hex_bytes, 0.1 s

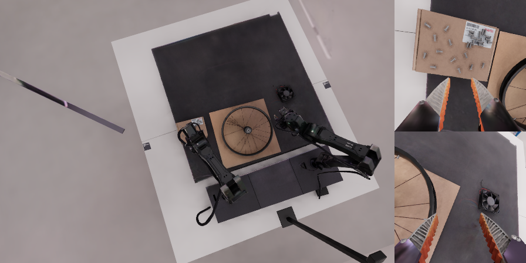R 471 1114 318, -19 71 68, 77 -32 55, 58. L -16 1141 193, -5 93 37, 91 -11 41, 30. Camera 1303, 0 98 19, 100 0 0

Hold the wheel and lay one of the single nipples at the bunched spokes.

8617B584884A79979D6A388A7B38428357647E5CAE
